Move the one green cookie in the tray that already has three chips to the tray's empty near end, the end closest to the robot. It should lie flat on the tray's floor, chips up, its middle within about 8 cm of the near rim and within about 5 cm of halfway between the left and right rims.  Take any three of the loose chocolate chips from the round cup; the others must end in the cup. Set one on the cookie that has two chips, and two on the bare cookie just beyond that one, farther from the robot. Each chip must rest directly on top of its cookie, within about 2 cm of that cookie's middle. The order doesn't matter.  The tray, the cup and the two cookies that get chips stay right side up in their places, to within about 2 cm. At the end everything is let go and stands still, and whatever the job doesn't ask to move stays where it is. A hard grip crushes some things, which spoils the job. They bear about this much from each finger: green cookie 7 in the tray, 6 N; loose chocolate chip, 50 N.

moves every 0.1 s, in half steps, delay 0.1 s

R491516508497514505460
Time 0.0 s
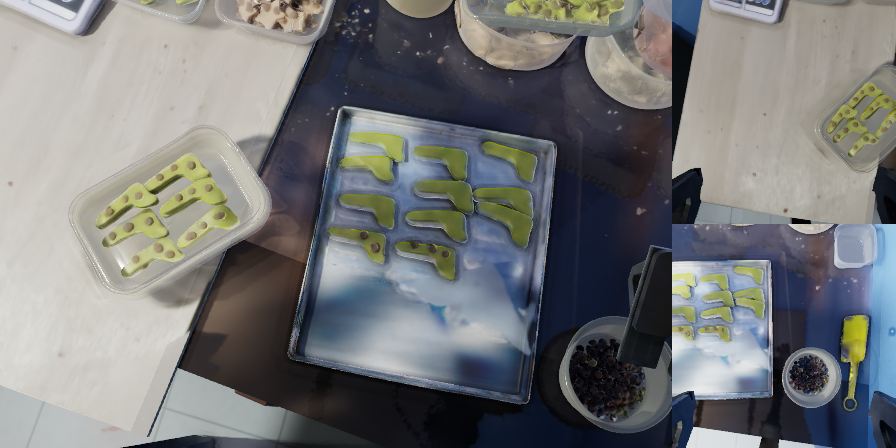C575 R560612265510588547598500479090 L415614297508588547598501481090

R480532515493530509460
R468554526492540513460
R464566530492550515477
R480550526496544511487
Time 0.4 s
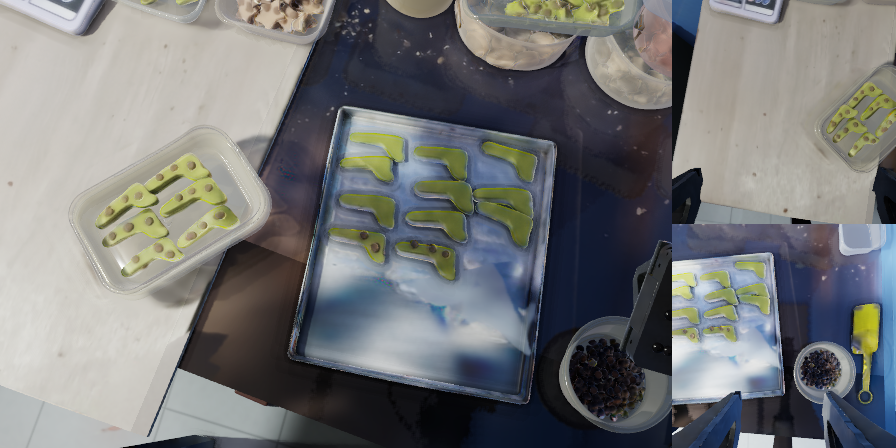C575 R554619267511590541595504468031 L415614297508588547598501481090

R483550529496546511500
R479552532498550511500
R480546526497540509500
R476552528495542509500
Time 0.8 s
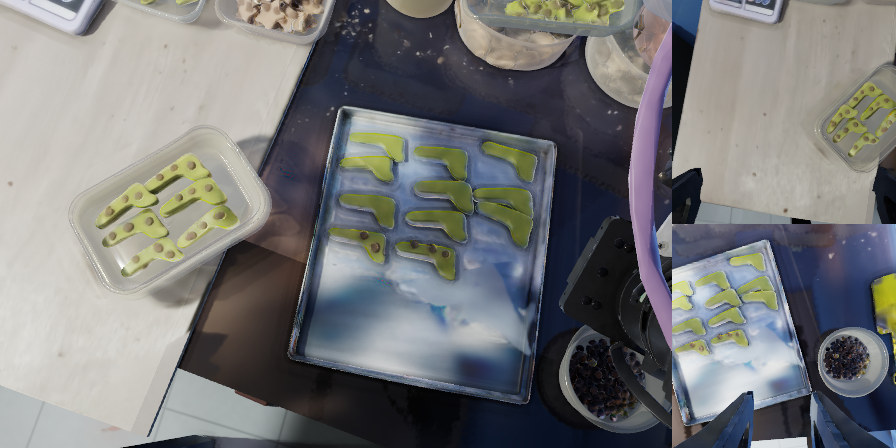C575 R549627271513593535587507451029 L415614297508588547598501481090

R477554530497548509500
R478546526497540507500
R476556524495542509500
R474556529495546509500
